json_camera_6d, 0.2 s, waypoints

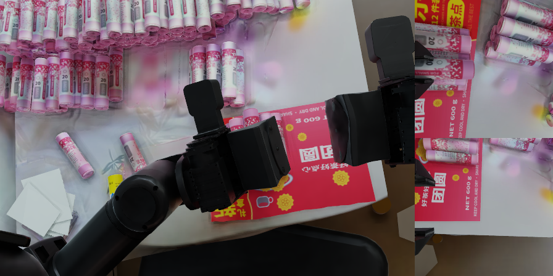R 244 -20 705, 4 0 100, 99 -15 -3, 50. L 85 14 803, 37 -19 91, 88 -24 -41, 21. Camera 852, -27 -22 -94
{"right": {"position": [0.244, -0.020, 0.705], "rotation": [-0.148, -0.989, 0.007, 0.988, -0.148, -0.035], "gripper": 0.050}, "left": {"position": [0.085, 0.014, 0.803], "rotation": [-0.299, -0.951, -0.074, 0.880, -0.244, -0.408], "gripper": 0.021}}

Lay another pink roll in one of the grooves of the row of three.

{"right": {"position": [0.244, -0.021, 0.705], "rotation": [-0.149, -0.989, 0.006, 0.988, -0.149, -0.036], "gripper": 0.050}, "left": {"position": [0.089, 0.015, 0.808], "rotation": [-0.297, -0.952, -0.074, 0.880, -0.243, -0.408], "gripper": 0.014}}
